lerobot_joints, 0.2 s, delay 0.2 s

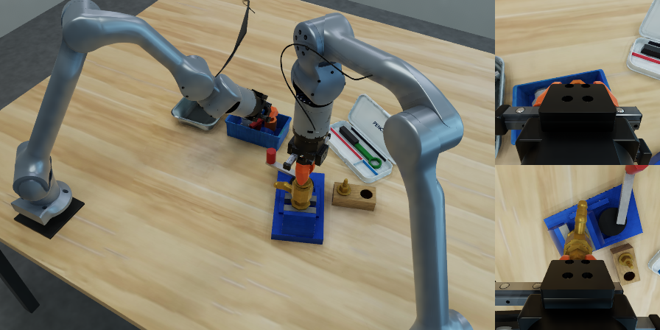R joints 54 116 -103 77 0 -33, 226 -105 156, -1 0 -100, 100 -7 -1, 20. L joints -48 121 -68 -4 29 -27, 447 78 93, 74 -13 -67, -17 -99 0, 40. Camera -380 -279 863, 61 30 -74, 45 -89 0
{"right_j1.pos": 53.8, "right_j2.pos": 116.4, "right_j3.pos": -102.9, "right_j4.pos": 76.9, "right_j5.pos": -0.1, "right_j6.pos": -32.7, "right_grip.pos": 22, "left_j1.pos": -47.7, "left_j2.pos": 120.6, "left_j3.pos": -67.7, "left_j4.pos": -4.4, "left_j5.pos": 28.6, "left_j6.pos": -27.4, "left_grip.pos": 45}

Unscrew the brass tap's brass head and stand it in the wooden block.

{"right_j1.pos": 53.8, "right_j2.pos": 116.4, "right_j3.pos": -103.4, "right_j4.pos": 77.2, "right_j5.pos": 0.1, "right_j6.pos": -71.2, "right_grip.pos": 0, "left_j1.pos": -47.7, "left_j2.pos": 120.6, "left_j3.pos": -67.7, "left_j4.pos": -4.4, "left_j5.pos": 28.6, "left_j6.pos": -27.4, "left_grip.pos": 45}
